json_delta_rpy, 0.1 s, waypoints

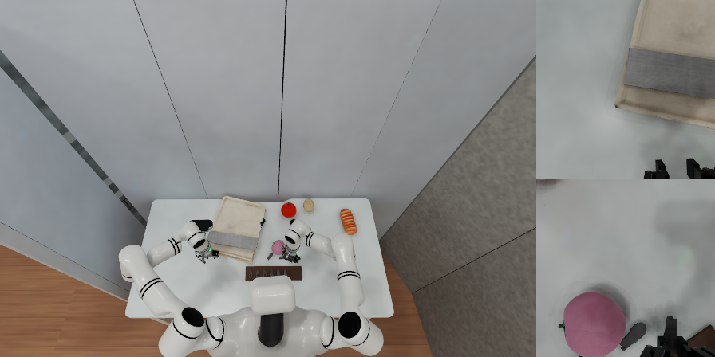R 352 -91 40, 1 0 -100, -58 -81 -1, 15. L 333 271 132, 11 0 -99, 1 -100 0, 28. Camera -83 1 1403, 55 1 -84, 0 -100 -1

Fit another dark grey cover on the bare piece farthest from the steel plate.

{"right": {"position": {"x": -23.3, "y": 26.3, "z": 4.4}, "rotation": {"roll": -0.2, "pitch": 0.4, "yaw": 9.5}, "grip": 0.00}, "left": {"position": {"x": -0.2, "y": -1.0, "z": -0.5}, "rotation": {"roll": 0.0, "pitch": -0.1, "yaw": 0.0}}}
